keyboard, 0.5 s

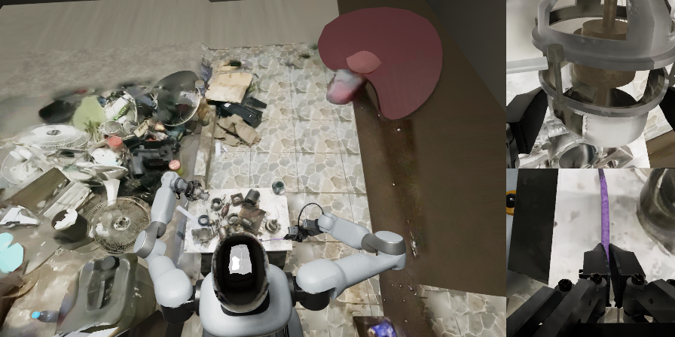R 149 1468 465, -66 75 -2, -5 -1 100, 6. L -348 1441 739, 29 92 25, 27 -33 90, 82. Camera 1506, -1 85 53, 100 2 0

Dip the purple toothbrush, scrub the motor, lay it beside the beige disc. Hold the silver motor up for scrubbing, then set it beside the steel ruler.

R> f14 x6 L> f16 x42
